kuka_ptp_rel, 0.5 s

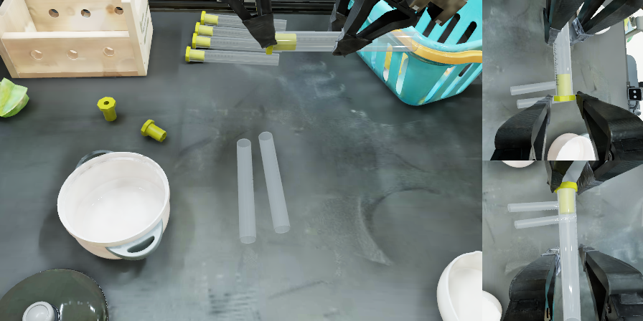R joints -18 -14 28 12 48 -23, 77 -100 188, 0 49 -87, 100 2 1, 18. L joints 24 13 0 -42 59 30, 79 -26 188, -40 -54 -74, -87 -1 49, 25. Camera -266 1 426, 62 -2 -78, 0 -100 2

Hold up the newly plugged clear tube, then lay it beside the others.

R: PTP_REL {A1 0.00, A2 0.00, A3 0.00, A4 0.16, A5 -0.36, A6 0.00}
R: GRIP(0.0)
L: PTP_REL {A1 0.03, A2 -0.10, A3 0.16, A4 -0.26, A5 -0.30, A6 0.11}
L: GRIP(45.7)
